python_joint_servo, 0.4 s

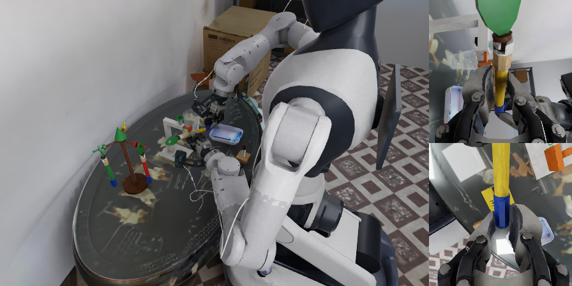R joints 3 -47 -20 -114 -3 8 56, 369 -60 230, 15 33 -93, 90 -43 0, 17. L joints 88 -57 -32 -106 -15 -10 30, 407 38 243, 89 -46 0, -5 -10 99, 15. Camera -47 700 958, 34 -64 -69, -89 -47 0
right.servo_j([0.053, -0.821, -0.346, -1.991, -0.055, 0.134, 0.982])
right.gripper.move(0.017)
left.servo_j([1.533, -0.993, -0.559, -1.843, -0.256, -0.170, 0.527])
left.gripper.move(0.015)

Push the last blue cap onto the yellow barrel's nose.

right.servo_j([0.056, -0.801, -0.351, -2.004, -0.060, 0.123, 0.977])
right.gripper.move(0.040)
left.servo_j([1.532, -0.992, -0.557, -1.847, -0.257, -0.169, 0.522])
left.gripper.move(0.000)
